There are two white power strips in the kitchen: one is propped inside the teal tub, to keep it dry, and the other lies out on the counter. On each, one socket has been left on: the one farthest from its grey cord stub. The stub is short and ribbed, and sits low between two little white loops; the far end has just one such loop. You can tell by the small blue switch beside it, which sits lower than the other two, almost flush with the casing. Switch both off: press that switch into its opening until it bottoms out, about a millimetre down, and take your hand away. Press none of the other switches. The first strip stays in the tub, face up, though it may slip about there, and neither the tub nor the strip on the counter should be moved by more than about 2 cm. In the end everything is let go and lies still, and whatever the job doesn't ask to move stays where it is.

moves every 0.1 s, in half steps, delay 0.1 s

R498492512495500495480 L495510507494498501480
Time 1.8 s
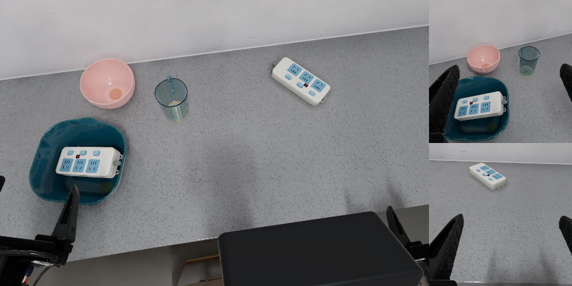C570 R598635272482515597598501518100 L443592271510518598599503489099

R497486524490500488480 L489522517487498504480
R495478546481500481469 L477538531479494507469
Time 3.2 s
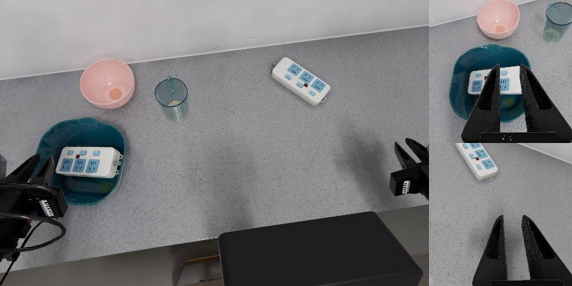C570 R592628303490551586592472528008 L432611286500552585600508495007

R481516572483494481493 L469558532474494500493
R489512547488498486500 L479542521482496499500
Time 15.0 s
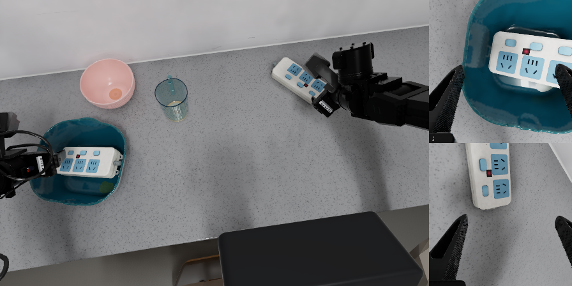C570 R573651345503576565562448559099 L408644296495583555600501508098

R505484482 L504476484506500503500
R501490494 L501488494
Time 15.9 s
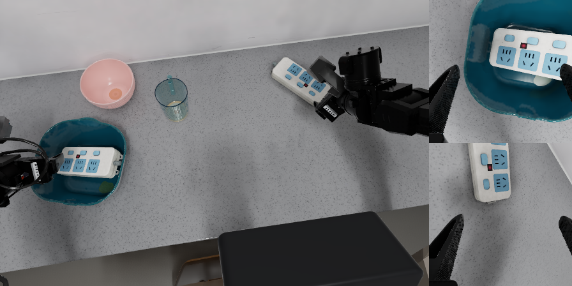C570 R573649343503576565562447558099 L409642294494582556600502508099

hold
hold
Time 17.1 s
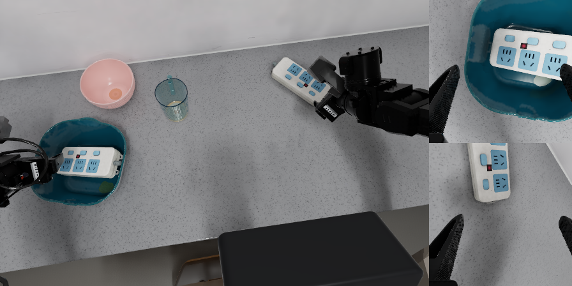C570 R573649343503575566562447558099 L409641294494582557600502508099

done
